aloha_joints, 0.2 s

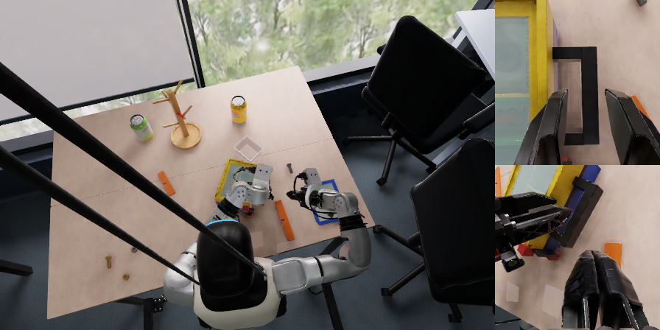R joints -16 -80 -8 0 111 69 5, 269 -199 111, 47 59 -66, 20 -80 -57, 0. L joints -74 -15 -20 33 -84 65 80, 316 -118 81, 50 -22 -84, -38 -93 2, 29. Camera -87 -39 1041, 46 -3 -89, -11 -99 -2
[-1.287, -0.264, -0.346, 0.570, -1.462, 1.139, 1.390, 0.35, -0.283, -1.398, -0.134, 0.004, 1.942, 1.196, 0.095, 0.00]

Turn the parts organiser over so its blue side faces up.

[-1.324, -0.306, -0.348, 0.658, -1.447, 1.098, 1.408, 0.35, 0.206, -1.231, -0.619, -0.435, 1.657, 1.000, -0.030, 0.00]
